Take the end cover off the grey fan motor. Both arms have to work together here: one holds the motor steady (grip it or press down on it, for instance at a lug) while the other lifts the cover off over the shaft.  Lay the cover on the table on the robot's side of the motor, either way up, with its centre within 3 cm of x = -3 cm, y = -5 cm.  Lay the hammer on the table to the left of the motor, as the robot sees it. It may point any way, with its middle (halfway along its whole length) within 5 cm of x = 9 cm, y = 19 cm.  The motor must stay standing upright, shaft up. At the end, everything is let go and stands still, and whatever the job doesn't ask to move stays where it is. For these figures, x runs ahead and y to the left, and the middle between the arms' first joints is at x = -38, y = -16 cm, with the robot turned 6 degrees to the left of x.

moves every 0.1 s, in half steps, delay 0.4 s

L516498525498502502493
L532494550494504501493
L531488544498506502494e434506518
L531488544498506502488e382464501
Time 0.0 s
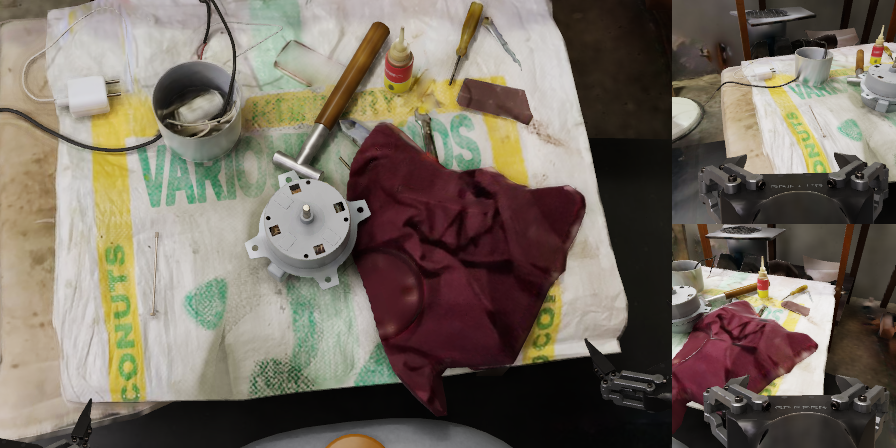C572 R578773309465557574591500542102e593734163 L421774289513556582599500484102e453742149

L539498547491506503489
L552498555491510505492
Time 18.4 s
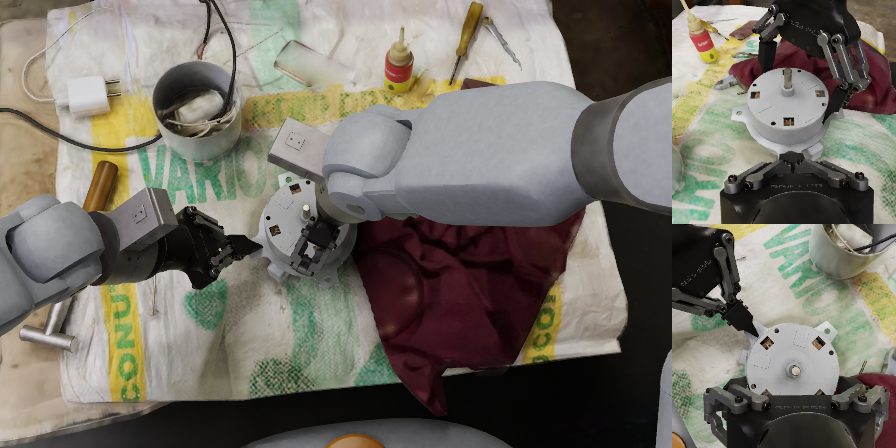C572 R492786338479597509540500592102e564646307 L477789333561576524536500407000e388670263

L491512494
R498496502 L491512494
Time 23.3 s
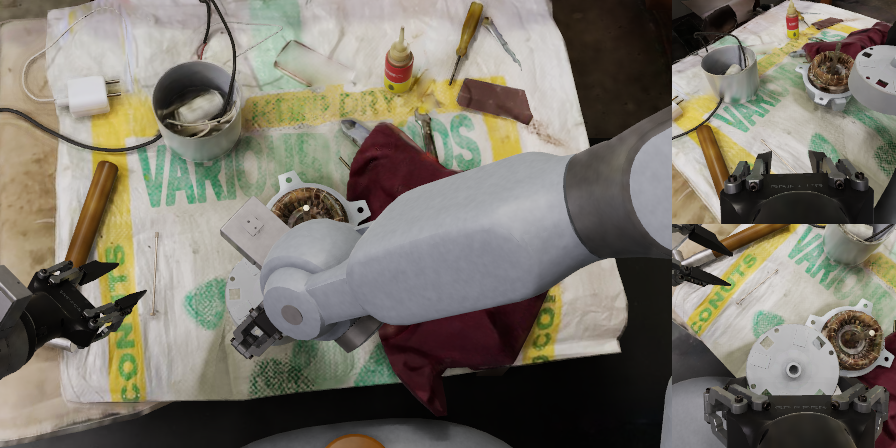C572 R483772308483597515567500574102e560636301 L439776317544574552576501435048e374688200

R500576490e504596537 L452482460505472497522e540498413
R501562492e523598536 L461488465502478498516
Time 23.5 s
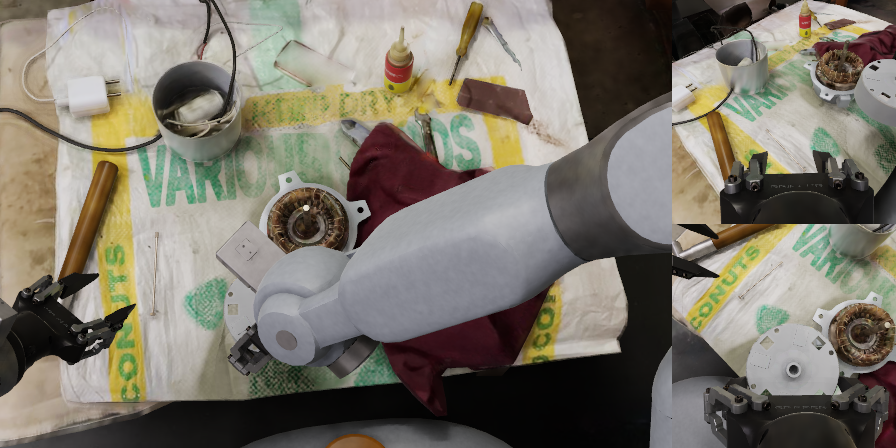C572 R483778307483597517567499575102e559643305 L435774314539573556581501442067e377696189

R498546486 L472492473500482498514
R495534493 L475490478500484498510e520482463
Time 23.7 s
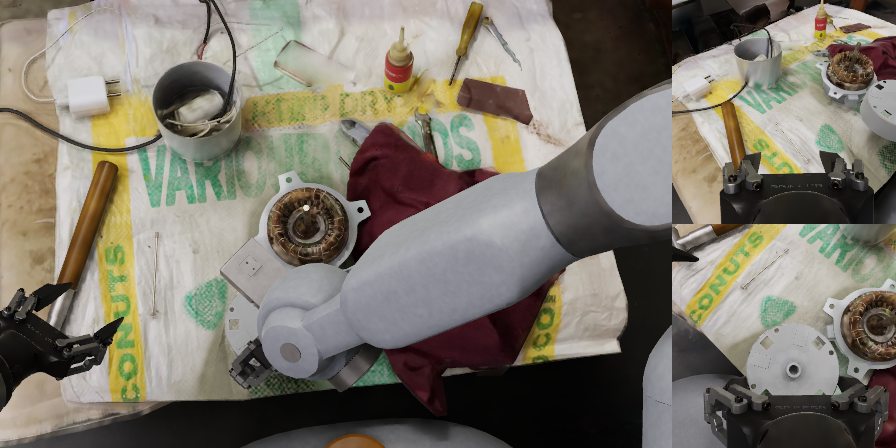C572 R482785305483597516567500575102e558651309 L431772311535572561587500450076e381700179

R498530500e522564514 L484494485500490500507e507470481
R500528498e532574515 L495500493
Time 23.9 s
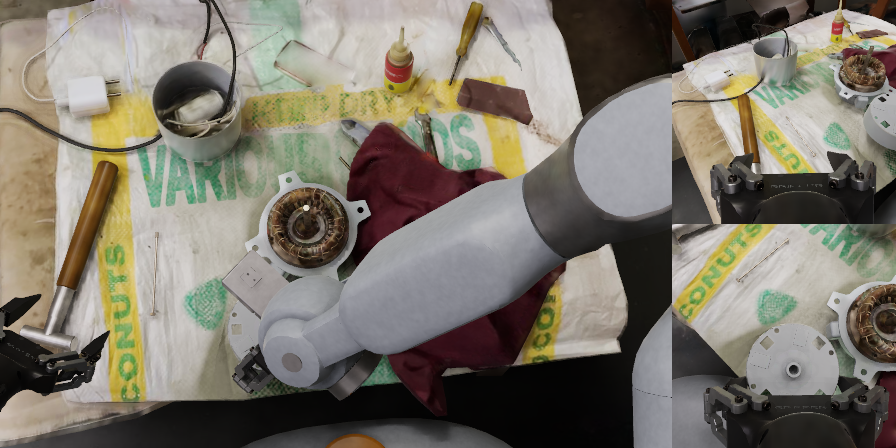C572 R483791305484597516567499575102e559658312 L426771307530571564591500458092e385700172

R497518493
R495506495
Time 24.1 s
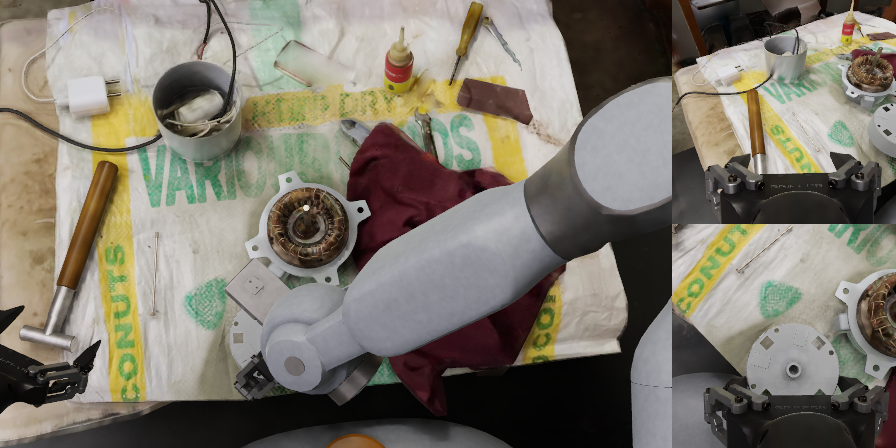C572 R482794304483597515567500574102e561664313 L424770305527570566593499463099e387699168

R498502500498500500514
hold
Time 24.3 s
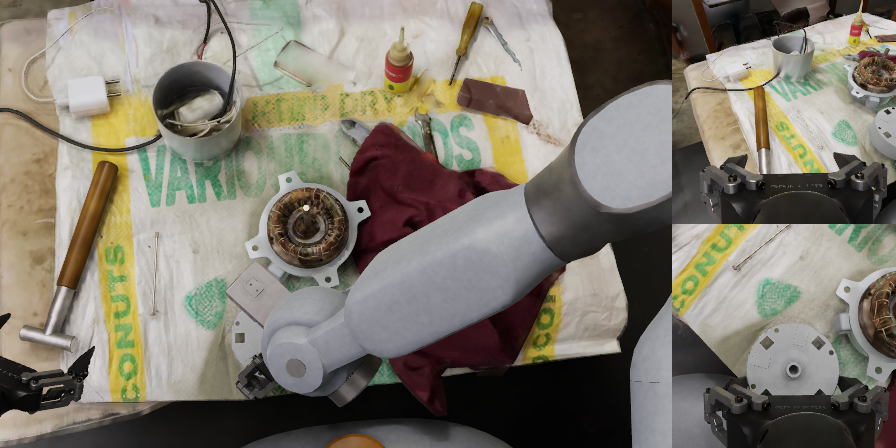C572 R483797304484597516567499575102e562669314 L423770304525571566593500464101e387697167

hold
hold
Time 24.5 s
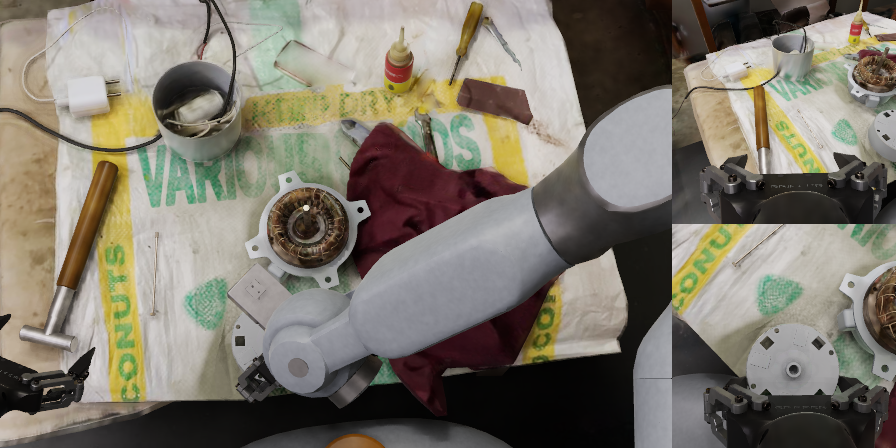C572 R482798304483597515567500574102e564672315 L423770304525571566593500464101e387697167

hold
R508490491
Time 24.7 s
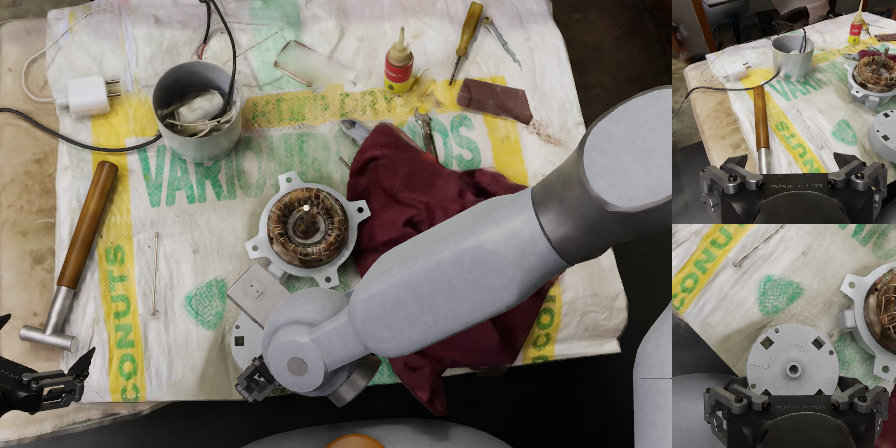C572 R482798304483597515567500575102e564672315 L423770304525571566593500464101e387697167

R517476482
R519450483e547502497 Le493472507
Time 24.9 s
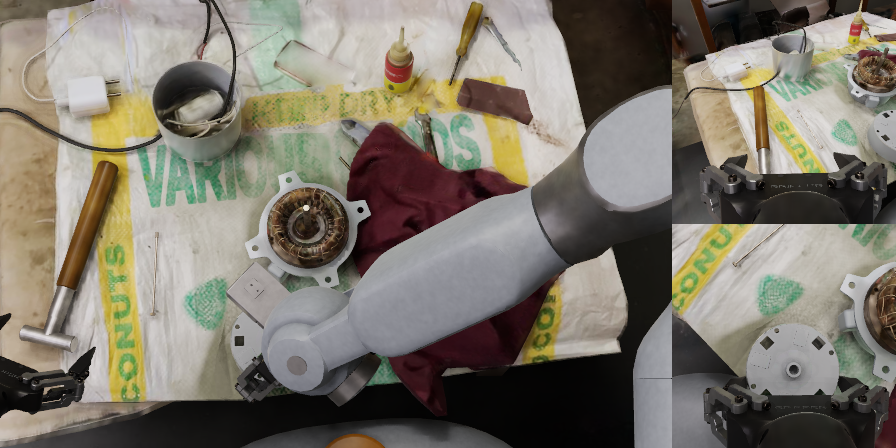C572 R482798304483598515567500574102e564672315 L423770304525571566593500464101e387697167

R514432488e556500495 Le491466509
R504444488 L498502498
R504444488
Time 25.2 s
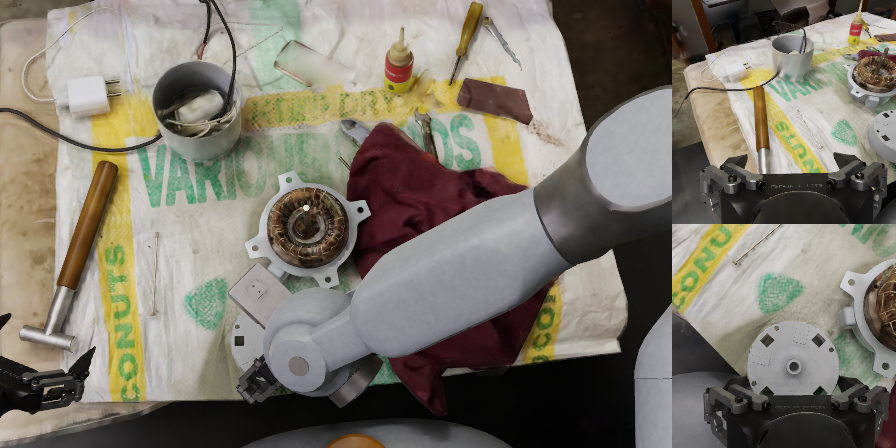C572 R484796302483598514567501574102e566672315 L423770304525571566593500464101e387696168

R508442491
R505442495e532492493 Le493474507
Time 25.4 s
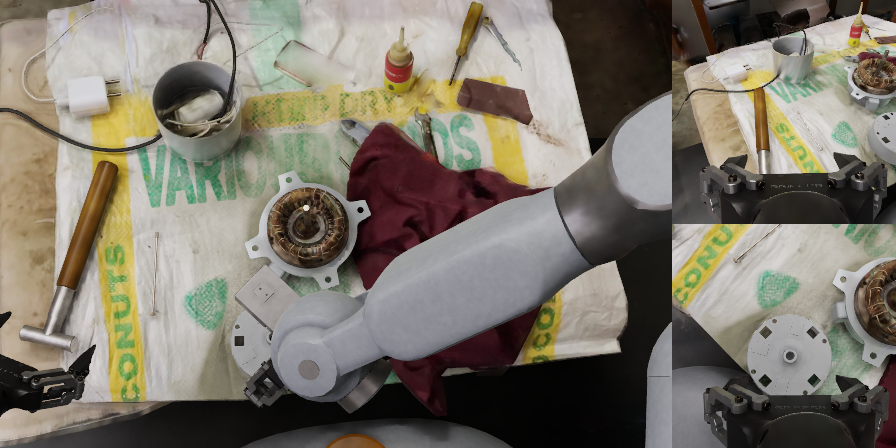C572 R486790301484598514567500574102e570671314 L423770304525571566593500464101e386694168

R505454497e531506497 Le492470509
R501470492
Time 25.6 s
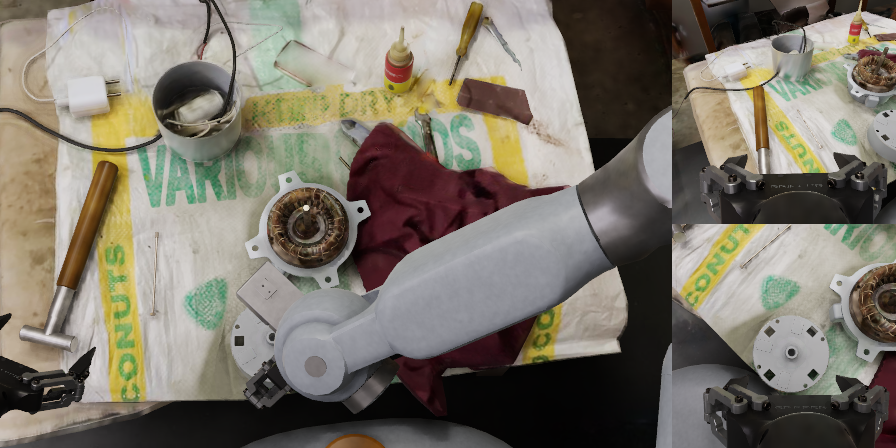C572 R487785300484598514567501574102e573669314 L423770304525571566593500464101e386694168

R501476494
R504476499
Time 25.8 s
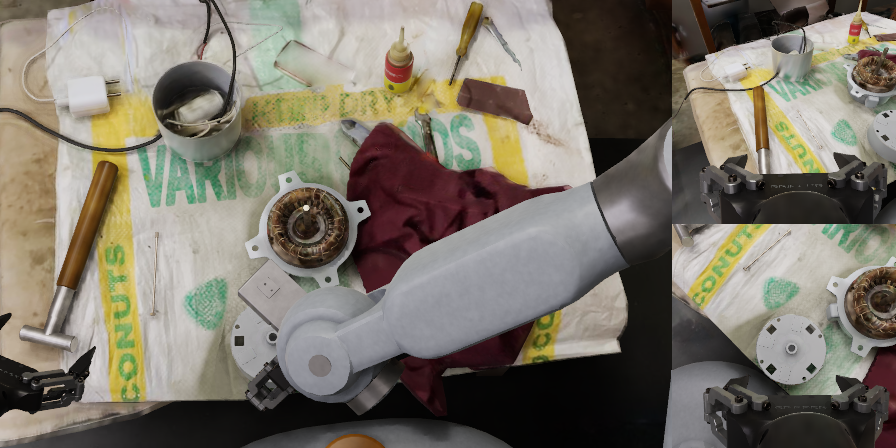C572 R487779300484598515567500574102e576668313 L423770304525570566593500464101e386692169

R504478499
R502482498e512508500 Le495478507
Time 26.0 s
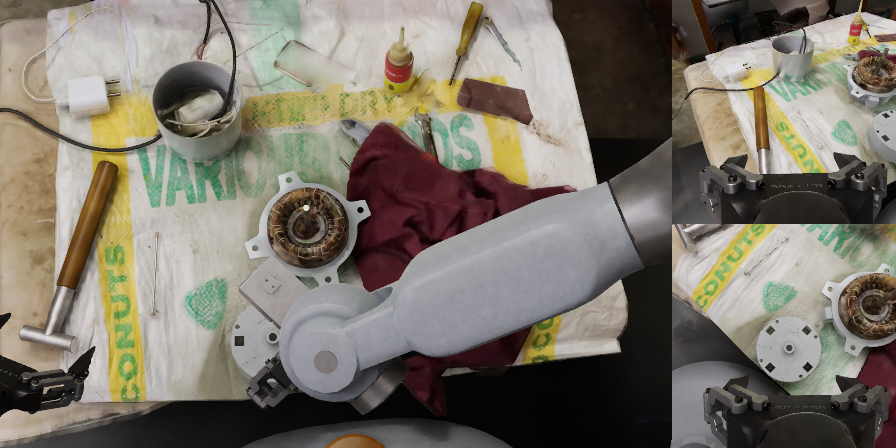C572 R487776299483598514567501574102e578668313 L423770304525571566593500464101e385691169

R502484498e512512500 Le495476507
R501486496
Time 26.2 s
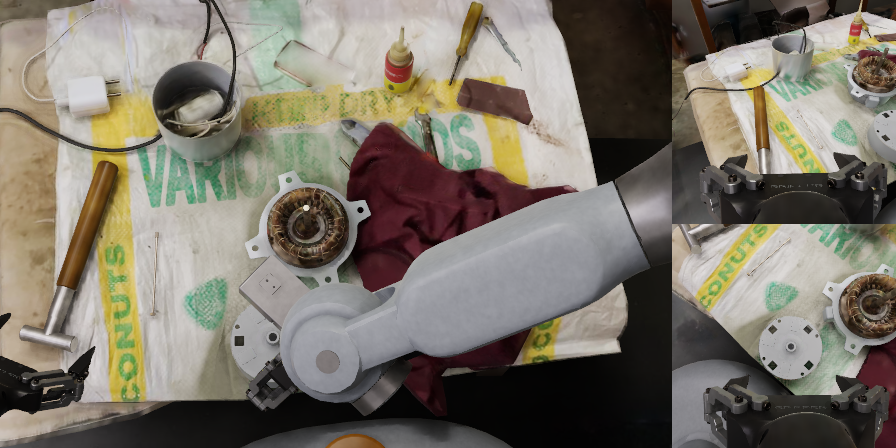C572 R488774298483598514567501574102e579667312 L423770304525571566593500464101e385691169

R503486496
R502486498
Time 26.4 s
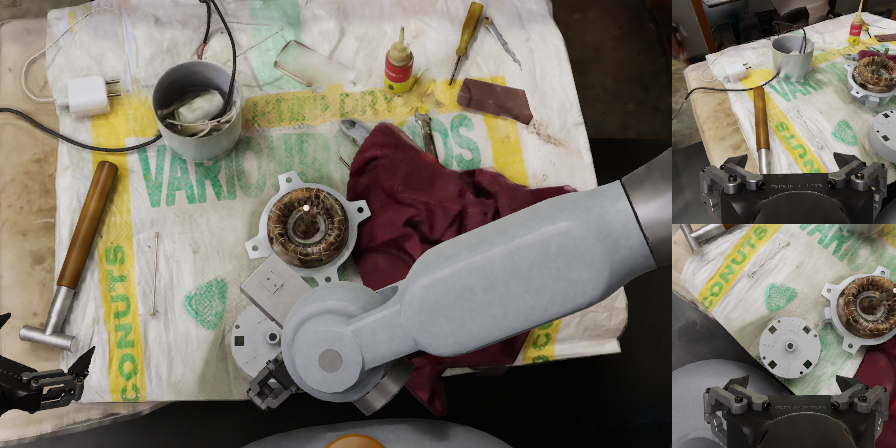C572 R488773299484598515567500574102e580667312 L423770304525571566593500464101e385689170

R502490498
R502494500
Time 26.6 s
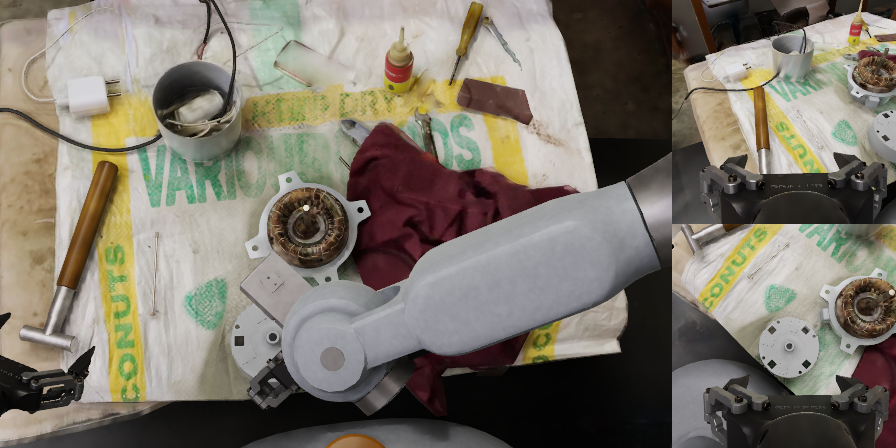C572 R488771298483598514567501574102e581667312 L423770304525571566593500464101e385688170

Re502508500 Le497486504
Re502508500 Le497488504
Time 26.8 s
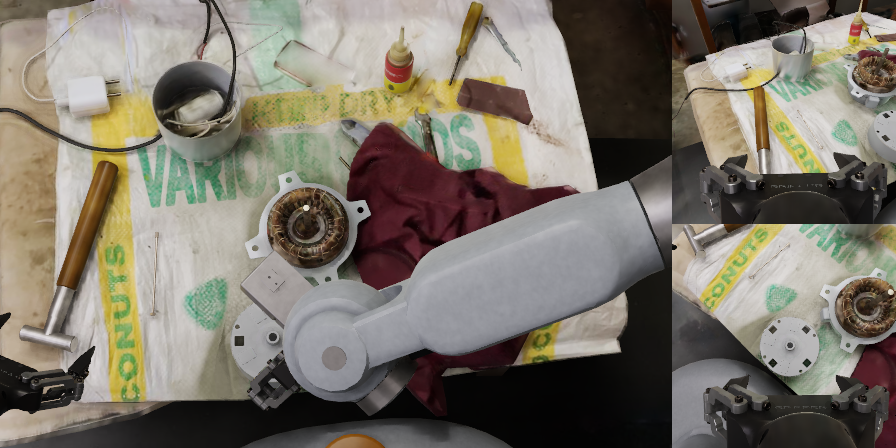C572 R489770298483598514567501574102e581667312 L423770304525571566593500464101e385688170

hold
hold
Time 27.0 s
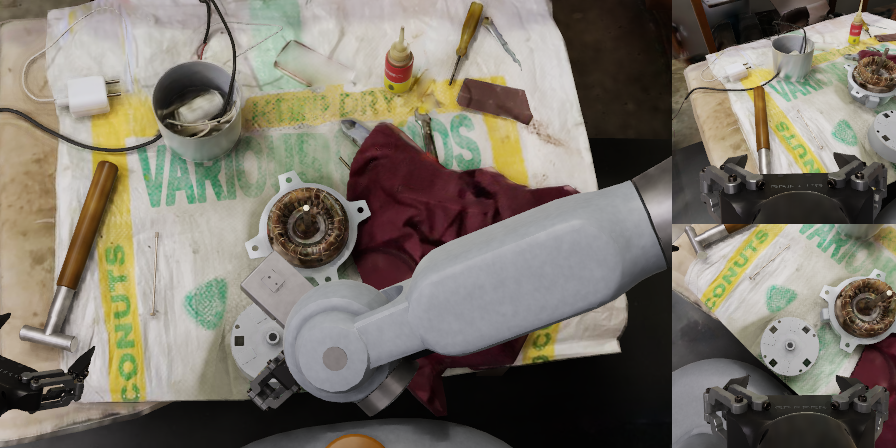C572 R489770298483598514567501574102e582667312 L423770304525571566593500464101e384687171

hold
hold
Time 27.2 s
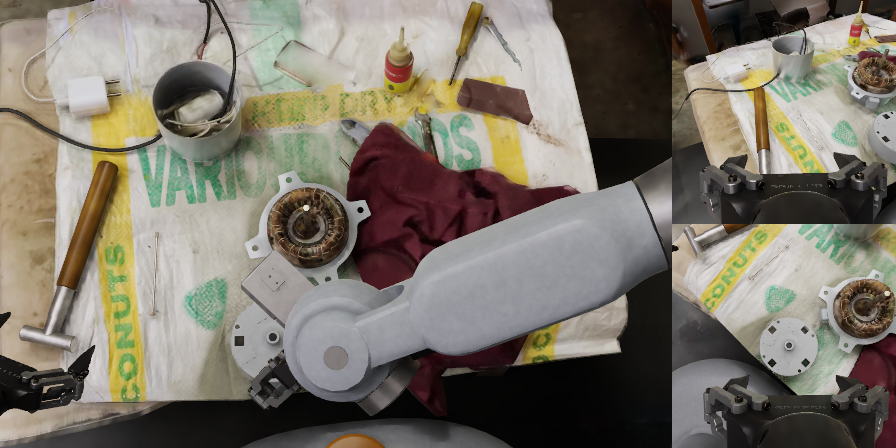C572 R489770298483598514567501574102e582667312 L423770304525571566593500464101e384687171

hold
hold
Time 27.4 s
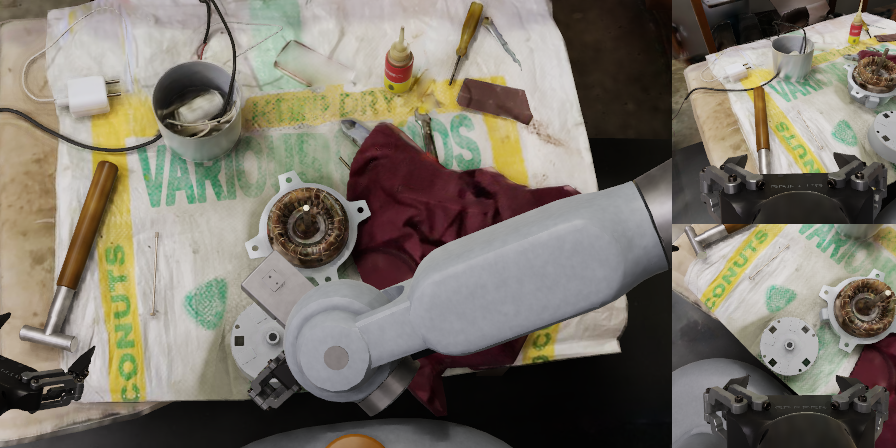C572 R489770298483598514567501574102e582667312 L423770304525571566593500464101e384686171

hold
hold
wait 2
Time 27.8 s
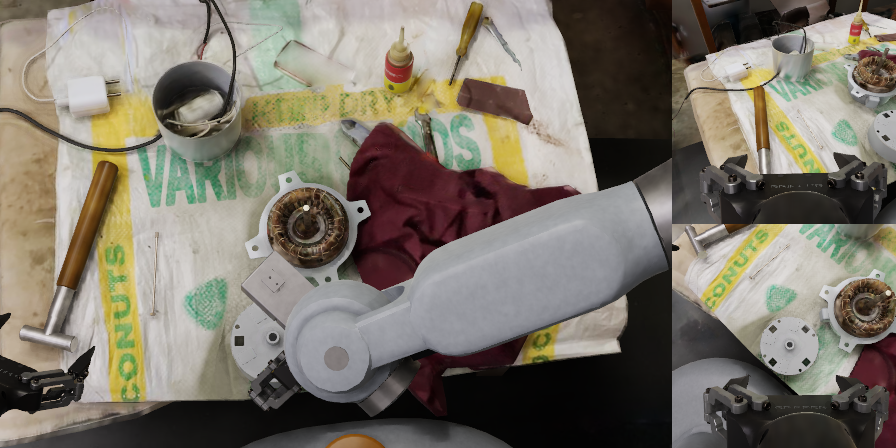C572 R489769298483598514567500574102e582667312 L423770304525571566593500464101e384686171

hold
hold
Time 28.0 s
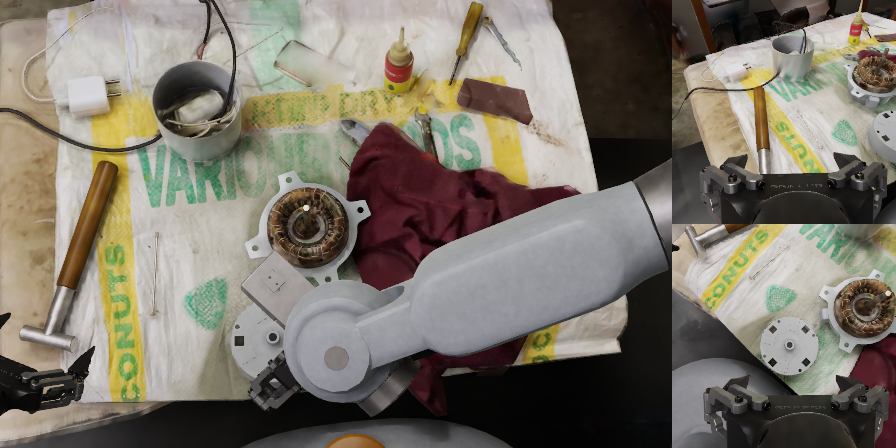C572 R489769298483598514567500574102e582667312 L423770304525571566593500464101e384686171

hold
hold
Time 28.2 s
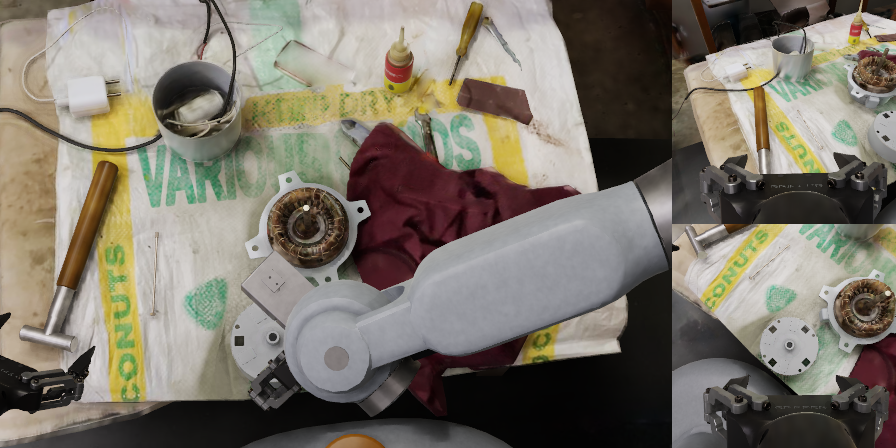C572 R489769298483598514567500574102e582667312 L423770304525571566593500464101e384686171

done
